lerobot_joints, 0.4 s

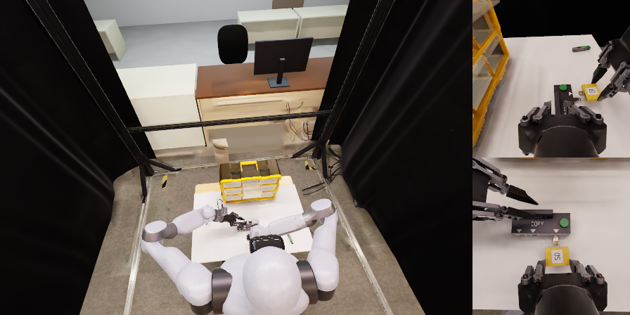R joints 6 62 -82 114 133 8 69, 321 -35 41, 25 1 -97, 3 -100 0, 48. L joints -6 -45 79 -85 -47 -4 31, 421 14 67, -1 -76 -65, -100 1 0, 26. Camera -80 74 1383, 63 -3 -78, -9 -100 -3
{"right_j1.pos": 5.7, "right_j2.pos": 61.6, "right_j3.pos": -81.6, "right_j4.pos": 114.2, "right_j5.pos": 133.4, "right_j6.pos": 8.5, "right_j7.pos": 68.5, "right_grip.pos": 53, "left_j1.pos": -6.1, "left_j2.pos": -44.6, "left_j3.pos": 79.5, "left_j4.pos": -84.6, "left_j5.pos": -47.2, "left_j6.pos": -4.0, "left_j7.pos": 31.1, "left_grip.pos": 28}

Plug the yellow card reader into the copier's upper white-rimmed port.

{"right_j1.pos": 5.1, "right_j2.pos": 62.2, "right_j3.pos": -81.3, "right_j4.pos": 113.4, "right_j5.pos": 133.6, "right_j6.pos": 9.7, "right_j7.pos": 68.8, "right_grip.pos": 39, "left_j1.pos": -5.0, "left_j2.pos": -45.6, "left_j3.pos": 79.5, "left_j4.pos": -84.5, "left_j5.pos": -47.4, "left_j6.pos": -3.4, "left_j7.pos": 29.0, "left_grip.pos": 29}
